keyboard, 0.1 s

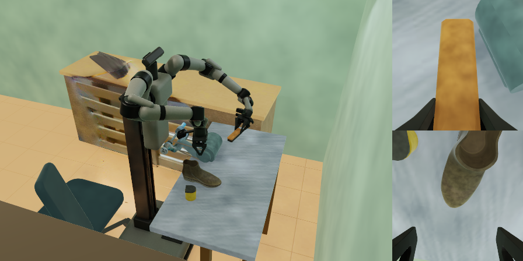R 23 1025 1337, 5 100 0, 9 0 100, 65. L 244 1125 1643, -46 60 -65, -80 4 60, 33. Camera 1250, 0 56 83, 100 0 0

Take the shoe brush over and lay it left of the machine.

R> a4 r5 s6 e2 j1 L> a6 f10 w26 q3 x11
